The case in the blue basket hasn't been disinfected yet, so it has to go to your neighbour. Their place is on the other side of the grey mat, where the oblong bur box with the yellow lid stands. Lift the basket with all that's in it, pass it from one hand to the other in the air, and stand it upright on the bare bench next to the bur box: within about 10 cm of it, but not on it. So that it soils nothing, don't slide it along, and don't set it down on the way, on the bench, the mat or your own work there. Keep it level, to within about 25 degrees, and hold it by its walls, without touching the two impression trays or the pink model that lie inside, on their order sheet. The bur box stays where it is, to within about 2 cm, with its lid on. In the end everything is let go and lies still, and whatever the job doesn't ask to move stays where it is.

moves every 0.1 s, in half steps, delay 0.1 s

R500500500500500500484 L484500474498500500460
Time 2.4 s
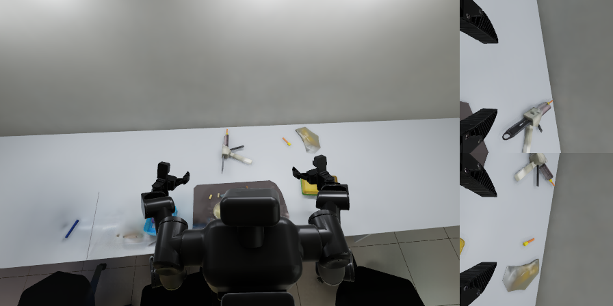C559 R584799410474558577595501532105e586759279 L422799404521558579597500475105e436761275

R500500500500500500484 L468500450496498501460
R500500500500500500471 L456504434494496503460
R500500500500500500478e524492497 L460504433492498503460e459478441
R500500500500500500471e528490496 L460504433492498501460e451472441
R502504498500498498480 L454504432490498503469
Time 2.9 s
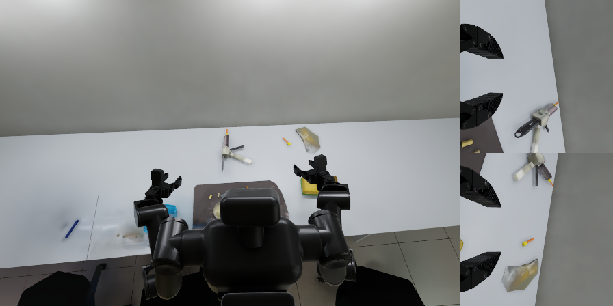C559 R584799410474557577595501531075e588758279 L415799392520560577597499476054e432758265

R496502499500500500472 L458508431490496503481
R498502498500500500481 L458504435490496503493
R500500500500500500472e522492497 L460506435490496501500e477474453
R500500500500500500480e524490498 L460504435490496503500e473470453
R502500500500500500487 L456508432488496504500
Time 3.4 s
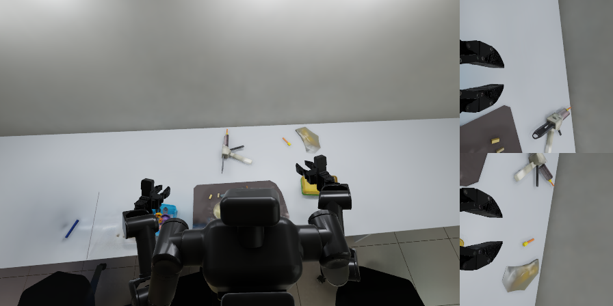C559 R584799410474558577595501532037e590757278 L405800376516567573598499479029e426752253

R498500498500500502495 L458508433488496504500
L458508435490496503500
L460508435490496501500
Re518492501 L460510433490496501500
Re518492501 L462512435490498501500e488466459
